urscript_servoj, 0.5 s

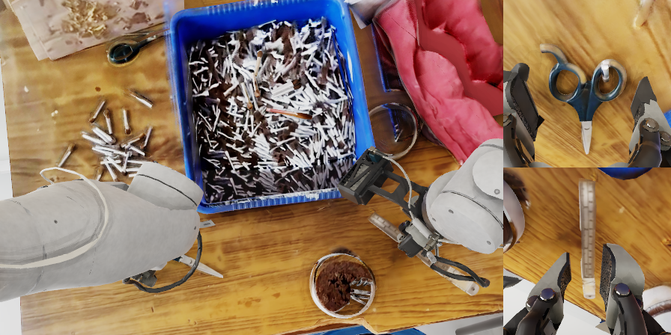R joints -7 -34 -9 -111 -13 16 66, 360 -203 58, 9 9 -99, 67 -74 0, 27. L joints -19 -79 55 -89 -143 31 30, 408 156 11, 10 14 -98, 83 -55 1, 84. Camera 190 45 962, 31 -5 -95, -15 -99 0
servoj([-0.1148, -0.5883, -0.1584, -1.9351, -0.2214, 0.2862, 1.1595]) # right
rq_move(199) # right
servoj([-0.3321, -1.3779, 0.9601, -1.5563, -2.4954, 0.5344, 0.5211]) # left
rq_move(77) # left

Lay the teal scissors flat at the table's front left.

rq_move(198) # right
servoj([-0.3348, -1.3773, 0.9595, -1.5593, -2.5013, 0.5362, 0.5243]) # left
rq_move(189) # left
